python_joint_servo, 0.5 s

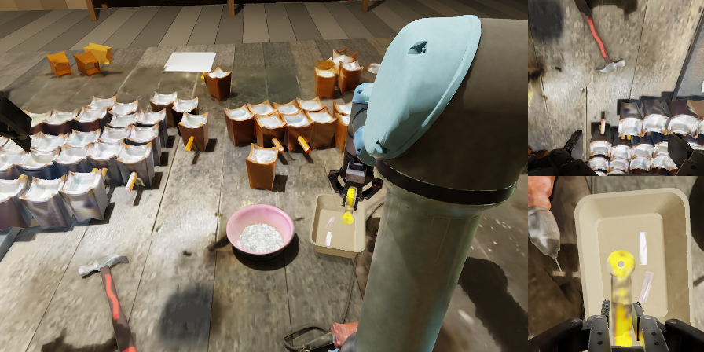R joints 74 -78 114 -127 -91 11, 521 -312 86, 0 0 -100, 44 90 0, 26. L joints 72 -126 112 -102 -83 -15, 375 357 415, 45 -1 -89, 1 100 0, 87. Camera -122 3 713, 78 -10 -62, -13 -99 0
right.servo_j([1.297, -1.357, 1.994, -2.218, -1.581, 0.193])
right.gripper.move(0.026)
left.servo_j([1.251, -2.192, 1.950, -1.788, -1.447, -0.270])
left.gripper.move(0.087)

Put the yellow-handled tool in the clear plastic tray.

right.servo_j([1.319, -1.422, 2.088, -2.248, -1.581, 0.116])
right.gripper.move(0.000)
